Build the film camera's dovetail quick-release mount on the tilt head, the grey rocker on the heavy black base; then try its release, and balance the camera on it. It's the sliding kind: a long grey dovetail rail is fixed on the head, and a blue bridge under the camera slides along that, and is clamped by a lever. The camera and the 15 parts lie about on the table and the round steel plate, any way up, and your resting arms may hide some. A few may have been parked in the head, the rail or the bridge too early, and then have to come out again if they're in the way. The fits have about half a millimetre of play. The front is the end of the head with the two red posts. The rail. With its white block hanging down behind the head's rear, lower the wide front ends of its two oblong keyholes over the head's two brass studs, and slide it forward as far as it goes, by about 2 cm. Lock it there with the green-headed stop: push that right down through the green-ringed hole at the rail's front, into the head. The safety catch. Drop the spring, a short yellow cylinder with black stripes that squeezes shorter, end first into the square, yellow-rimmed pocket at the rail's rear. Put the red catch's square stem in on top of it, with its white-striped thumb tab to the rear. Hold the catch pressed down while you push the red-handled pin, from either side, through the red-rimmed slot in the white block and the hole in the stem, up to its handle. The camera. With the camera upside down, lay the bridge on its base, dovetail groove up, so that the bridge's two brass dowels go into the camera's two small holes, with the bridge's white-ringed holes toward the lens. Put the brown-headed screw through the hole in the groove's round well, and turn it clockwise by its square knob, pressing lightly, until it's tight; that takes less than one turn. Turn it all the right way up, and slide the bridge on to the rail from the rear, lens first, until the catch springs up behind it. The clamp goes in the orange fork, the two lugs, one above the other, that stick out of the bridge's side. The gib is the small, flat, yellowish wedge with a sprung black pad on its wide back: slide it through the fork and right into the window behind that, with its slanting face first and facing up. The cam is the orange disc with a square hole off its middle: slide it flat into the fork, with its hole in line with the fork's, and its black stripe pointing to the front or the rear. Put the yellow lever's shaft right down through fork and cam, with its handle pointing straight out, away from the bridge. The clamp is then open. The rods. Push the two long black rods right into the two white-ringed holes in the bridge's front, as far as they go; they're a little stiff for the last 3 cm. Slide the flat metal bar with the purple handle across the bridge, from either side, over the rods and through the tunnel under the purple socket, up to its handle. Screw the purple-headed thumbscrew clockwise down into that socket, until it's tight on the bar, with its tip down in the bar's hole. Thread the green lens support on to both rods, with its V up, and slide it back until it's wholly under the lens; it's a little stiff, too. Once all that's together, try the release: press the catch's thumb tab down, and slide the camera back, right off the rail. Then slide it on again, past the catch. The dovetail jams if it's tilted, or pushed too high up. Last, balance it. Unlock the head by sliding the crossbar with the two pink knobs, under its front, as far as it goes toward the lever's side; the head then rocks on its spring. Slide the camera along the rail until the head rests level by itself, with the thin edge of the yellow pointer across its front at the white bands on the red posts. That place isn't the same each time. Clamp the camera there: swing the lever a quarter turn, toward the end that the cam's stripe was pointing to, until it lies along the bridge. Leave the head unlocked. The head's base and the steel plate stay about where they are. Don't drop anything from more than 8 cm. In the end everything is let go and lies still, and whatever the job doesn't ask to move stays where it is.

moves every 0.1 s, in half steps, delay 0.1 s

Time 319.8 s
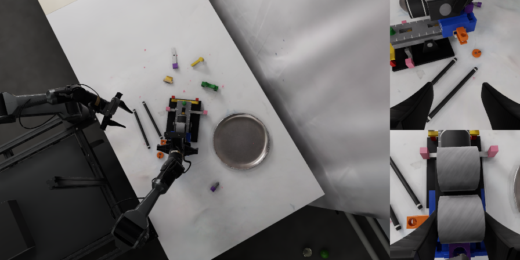C580 R488826294505584554600500491048 L433819314570564469459500409060

R502494517
R502494517
R501494514503500499490
R501494514
R502494517
